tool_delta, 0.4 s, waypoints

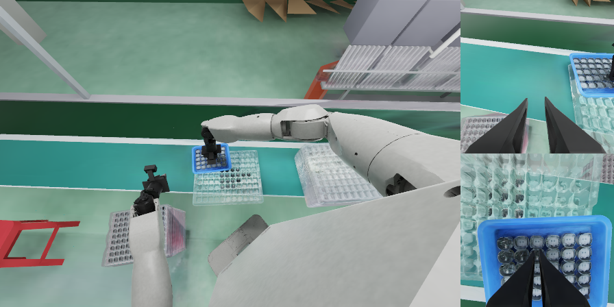R -101 837 372, 4 94 -34, -99 0 -10, 8. L -337 757 253, -10 65 76, 99 0 13, 29. Base. Head -38 63. Camera 900, -1 90 45, 100 1 0

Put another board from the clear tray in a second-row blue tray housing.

R500500500500500499515 L500500500500500500502 B500500500 E500500
